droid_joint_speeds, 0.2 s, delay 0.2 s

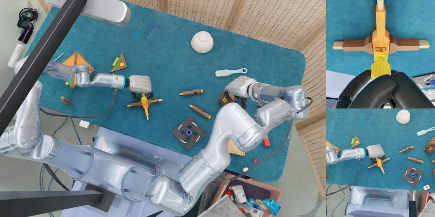R joints 86 -45 -50 -58 -133 72 69, 389 -347 291, -52 -5 -85, 54 75 -38, 34, tips -22 89 120, -41 115 146, -39 76 93, -50 75 74, -64 75 60. L joints -65 -87 -3 -73 103 32 -14, 361 28 70, -43 -26 -87, 50 -87 1, 26, tips 11 95 120, 34 114 148, 30 72 85, 43 79 70, 57 75 56. Camera 7 -193 1224, 28 10 -95, 34 -94 0

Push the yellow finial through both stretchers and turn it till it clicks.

[0.00, 0.00, 0.00, 0.00, 0.00, 0.00, 0.00, 0.63, 0.000, 0.000, 0.000, 0.000, 0.000, 0.000, 0.000, 0.000, 0.000, 0.000, 0.000, 0.000, 0.000, 0.000, 0.000, 0.01, -0.03, 0.01, 0.04, 0.01, 0.01, -0.01, 1.00, 0.000, 0.000, 0.000, 0.000, 0.000, 0.000, 0.000, 0.000, 0.000, 0.000, 0.000, 0.000, 0.000, 0.000, 0.000]
